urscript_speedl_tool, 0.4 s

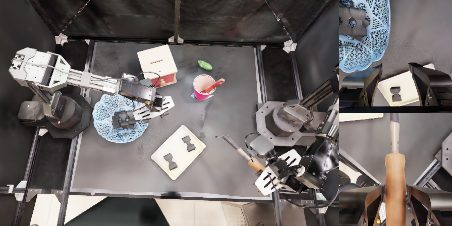R 302 723 56, -5 99 15, 78 -6 63, 29. L -57 843 275, -1 100 0, 93 1 37, 45. Camera 964, 0 94 33, 100 0 0

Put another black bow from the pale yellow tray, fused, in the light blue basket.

speedl(in_tool([0.000, 0.000, 0.000, 0.00, 0.00, 0.00]), a=5) # right
rq_move(255) # right
speedl(in_tool([-0.178, 0.162, 0.047, 0.02, -0.01, -0.25]), a=5) # left
rq_move(31) # left
